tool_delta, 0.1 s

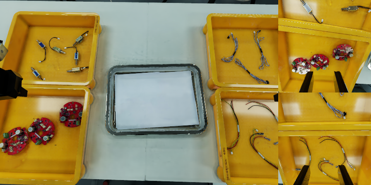R 411 439 116, -2 100 5, 100 3 -3, 48. L -335 412 123, 2 100 1, 99 -2 10, 35. Camera 589, -1 96 29, 100 1 0

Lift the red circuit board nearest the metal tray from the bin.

L490508516497501471499
